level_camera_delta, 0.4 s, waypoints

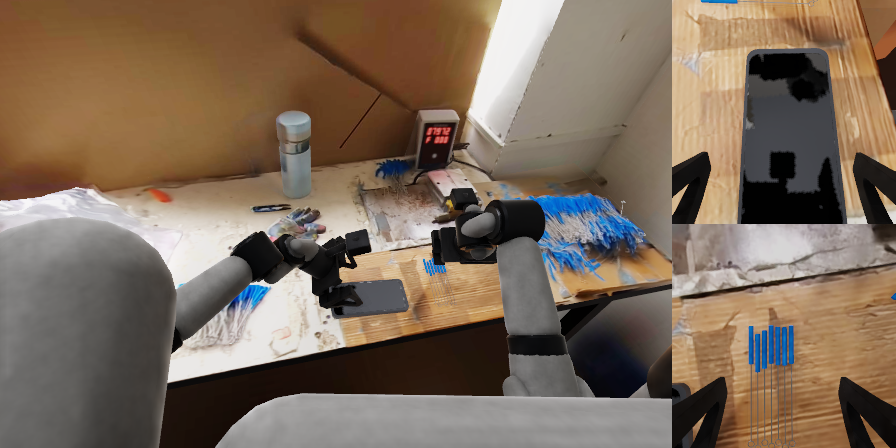R 243 541 444, -1 87 49, 100 0 3, 71. L 36 574 390, 68 73 4, 7 0 -100, 89. Base. Camera 629, 0 72 70, 100 0 0

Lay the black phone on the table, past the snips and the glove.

R500500500 L530539497499497499500 B500500500
